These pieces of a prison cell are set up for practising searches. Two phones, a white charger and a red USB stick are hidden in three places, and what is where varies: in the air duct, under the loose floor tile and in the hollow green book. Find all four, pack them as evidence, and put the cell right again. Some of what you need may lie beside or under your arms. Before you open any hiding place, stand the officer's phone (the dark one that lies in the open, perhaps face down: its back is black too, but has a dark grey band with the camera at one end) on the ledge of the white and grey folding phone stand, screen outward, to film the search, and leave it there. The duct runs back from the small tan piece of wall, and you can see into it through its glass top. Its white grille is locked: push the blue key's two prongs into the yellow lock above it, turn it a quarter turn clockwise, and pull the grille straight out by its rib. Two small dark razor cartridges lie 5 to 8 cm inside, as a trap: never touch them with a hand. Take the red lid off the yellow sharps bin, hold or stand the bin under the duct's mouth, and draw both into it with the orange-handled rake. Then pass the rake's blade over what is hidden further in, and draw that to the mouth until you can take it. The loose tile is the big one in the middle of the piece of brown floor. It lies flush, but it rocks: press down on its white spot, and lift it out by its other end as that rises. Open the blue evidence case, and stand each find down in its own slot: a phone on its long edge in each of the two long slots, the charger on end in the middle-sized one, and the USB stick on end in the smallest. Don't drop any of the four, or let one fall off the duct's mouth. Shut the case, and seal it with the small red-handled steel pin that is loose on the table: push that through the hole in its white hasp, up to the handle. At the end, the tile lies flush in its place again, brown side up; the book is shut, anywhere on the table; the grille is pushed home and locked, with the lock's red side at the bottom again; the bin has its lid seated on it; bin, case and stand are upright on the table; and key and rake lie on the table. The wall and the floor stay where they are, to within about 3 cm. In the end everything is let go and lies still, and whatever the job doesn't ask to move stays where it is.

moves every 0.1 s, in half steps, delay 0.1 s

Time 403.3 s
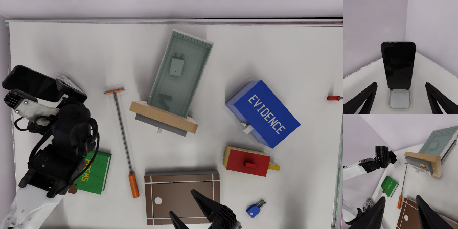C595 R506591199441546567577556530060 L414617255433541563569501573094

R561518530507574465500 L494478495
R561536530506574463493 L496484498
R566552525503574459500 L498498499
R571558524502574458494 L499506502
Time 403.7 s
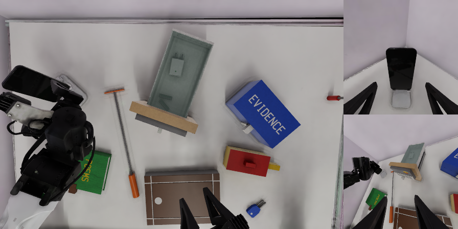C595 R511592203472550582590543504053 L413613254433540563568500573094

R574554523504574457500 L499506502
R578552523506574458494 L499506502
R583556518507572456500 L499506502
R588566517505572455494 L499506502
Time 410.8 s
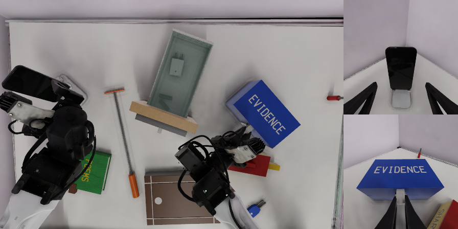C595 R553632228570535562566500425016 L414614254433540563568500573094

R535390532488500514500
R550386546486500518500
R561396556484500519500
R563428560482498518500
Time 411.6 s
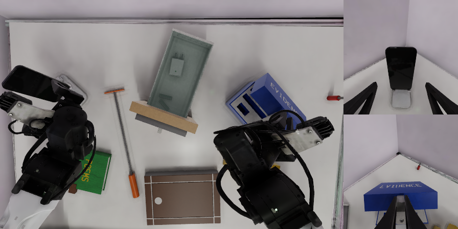C595 R568608242566548557565502424017 L414614254433540563568500573094

R554504553484494514500
R556516556484494514500
R550528551483494511500
R544534550483494511500
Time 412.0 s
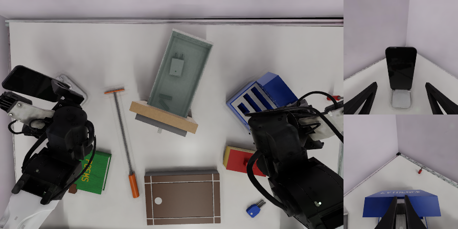C595 R577606249562556555565503424016 L414614254433540563568500573094

R536538544486496506500
R530544538486496506500
R520546531487494504500
R517548529487494504500
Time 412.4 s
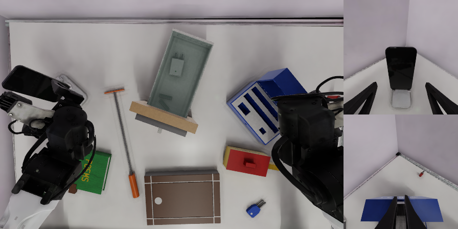C595 R582606254560559553565503424016 L414614254433540563568500573094

R510548523488496505500
R510550523489496503500
R509550523488496505500
R509552523488496505500
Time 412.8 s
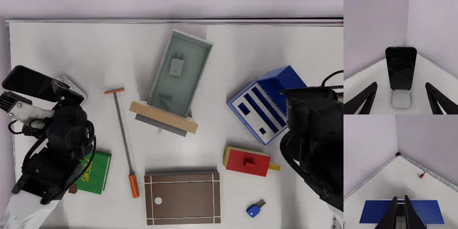C595 R584606255560560553565502424016 L414614254433540563568500573094

R510554523488496505500
R510556523490496506500
R505554521490494506500
R502554517491496504500
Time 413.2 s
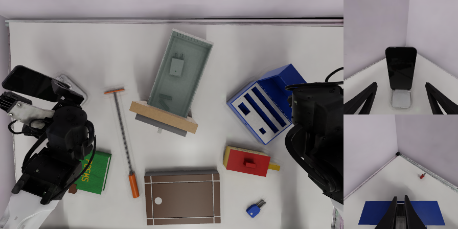C595 R586607257559561552565502424016 L414614254433540563568500573094

R501552516491496504500
R499552515491496504500
R499552515491496504500
R499552515491496504500
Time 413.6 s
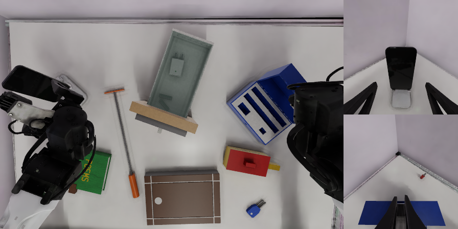C595 R586607257559562552565502424016 L414614254433540563568500573094

R498550512491496504500
R490544506491494504500
R481536497489494503500
R481528493489494503500
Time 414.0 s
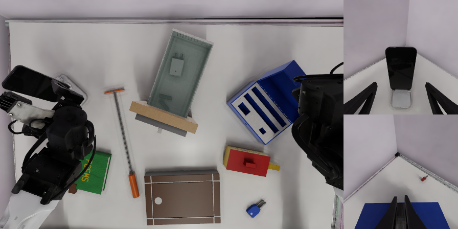C595 R590610260560561552564503423016 L414614254433540563568500573094

R482526491490496502500
R482524491492496503500
R481524493492496503500
R483522493492496503500
R483522493492496503500
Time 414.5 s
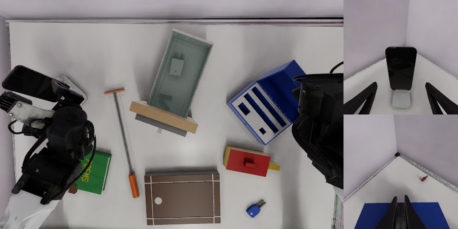C595 R590610260560562551564502423016 L414614254433540563568500573094

R483522493492496503500
R483522493494496503500
R483522493494496503500
R485522494494496503500
R486522493494496503500
R485522494494496503500
R485522494494496503500
R483522493494496503500
R485522494494496503500
R485522494495496502524 L500504473492508498500
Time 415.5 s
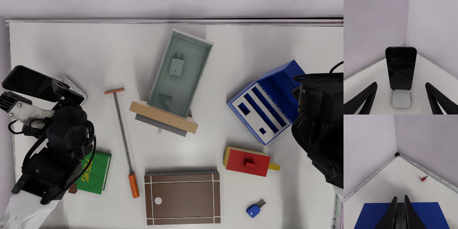C595 R590610260560562551564502423016 L414614254433540563568500573094

R485522494494496503524 L500508448485518494500
R491510495498498499517 L498514404472532492490
R504488502 L498502377467544490490
R496470491 L503488369467552485485
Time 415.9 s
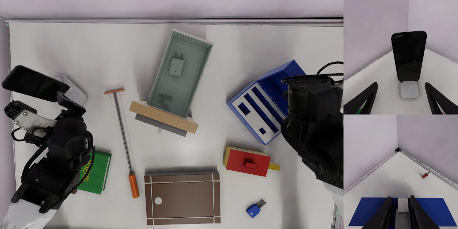C595 R587614259558564550565500424039 L412620242440550562575509565085

R487452482 L509490370468556483492
R480436474 L512508369464558483487
R474420468 L512526364458560485492
R477418470 L510536359453562487488
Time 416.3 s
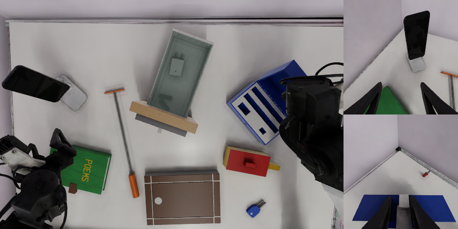C595 R583613257556567550567499426040 L412616222461563567590509543070

R493420478506504497500 L504540349449562489492
R514428494513508496500 L503542342447562488488
R527430505518512496500 L506546336446564490492
R531434509521512495500 L506550336446562492488
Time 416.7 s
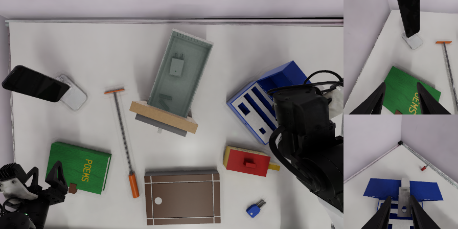C595 R578611253553571547570495428040 L412617202483577562598508517056

R532432512522512496500 L506554336444562491493
R531432514523512494500 L507554348447558493491
R531432514523512494500 L505552356449554494495
R531432514522512493500 L509560383458544494494
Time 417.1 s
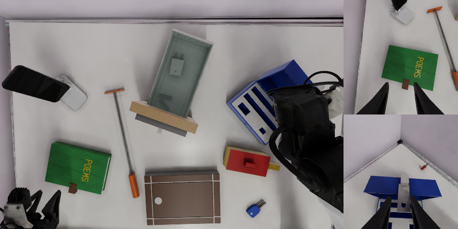C595 R578611253553571547569496428040 L411620183499587549599506492045

R532440512520510492500 L510566408463536494500
R529454506514508491500 L509570439471524496500
R522474500506506492500 L510562464479516498500
R518480500505504496500 L509546478486510497500
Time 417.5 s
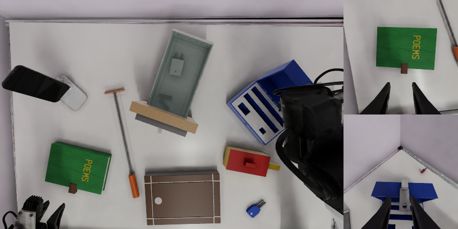C595 R580605254556566550567499426040 L411626174505592538598503479043

R512482499 L507534486490508497500
R505486498 L507524490495506497500
R501488498 L506520492495506497500
R496490498 L506522489495504497500
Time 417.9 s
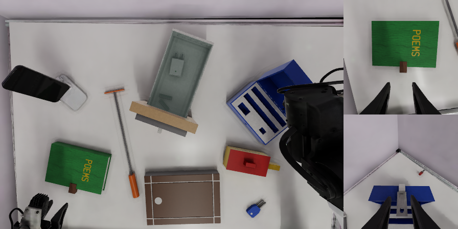C595 R582604254558565550566499425040 L411628173506593536597503478043

R496496500 L504522488495504497500
R496504500 L504520488495504497500
R496508500 L503510495
R496508500
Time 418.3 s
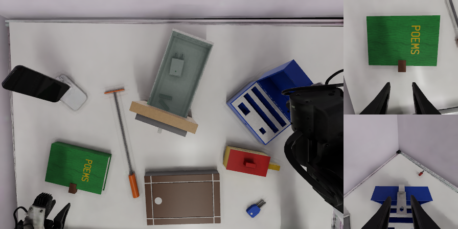C595 R582602254557564551566500425040 L412630172508594534597501476043

R496508500
R496508500
R497508501
R497508501
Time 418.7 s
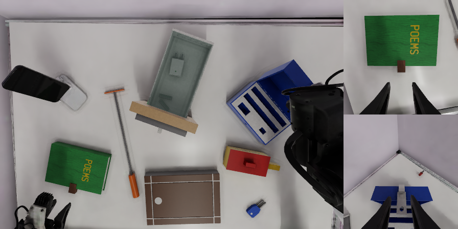C595 R582602254557564551566500425040 L412630172508594534597500475043

R497508501
R497508501
R497508501 L502522505
R499508502 L503538511
R497508501 L503550515
R499506502 L504546518
R497506501 L506532523
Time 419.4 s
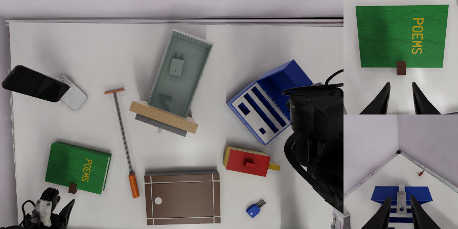C595 R582602254557564551566500425040 L412637172508595531597500475043

R499506502 L506522523507500499500
R497506501 L505518521
R500506500 L505516516
R500506500 L504518513
